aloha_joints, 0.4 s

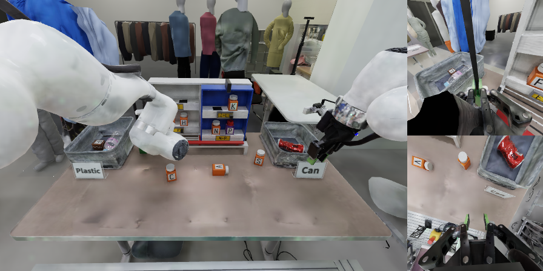R joints 38 -45 -32 -153 -24 121 6, 381 -376 180, 17 6 -98, 35 -94 0, 43. L joints -69 19 40 -125 87 124 -137, 626 283 127, 73 63 -27, 65 -76 0, 11. Camera -58 15 561, 83 -3 -55, -2 -100 2
[-1.196, 0.326, 0.705, -2.188, 1.527, 2.161, -2.384, 0.12, 0.669, -0.785, -0.565, -2.672, -0.421, 2.119, 0.104, 0.49]

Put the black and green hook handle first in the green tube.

[-1.187, 0.354, 0.699, -2.183, 1.530, 2.172, -2.409, 0.00, 0.669, -0.785, -0.565, -2.672, -0.421, 2.119, 0.104, 0.48]
